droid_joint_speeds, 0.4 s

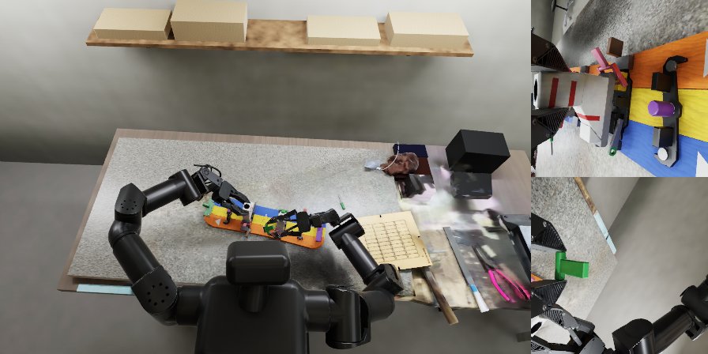R joints 156 -140 -140 -86 -26 -36 70, 349 -30 160, -18 97 -16, 87 24 44, 32. L joints -90 44 -112 -82 -123 -3 57, 454 71 111, -21 -73 -64, 98 -17 -13, 40. Camera -151 -37 1344, 53 2 -85, 5 -100 0

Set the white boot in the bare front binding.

[0.00, 0.00, 0.00, 0.00, 0.00, 0.00, 0.00, 1.00, 0.02, 0.00, 0.00, 0.00, -0.01, 0.01, -0.01, 1.00]
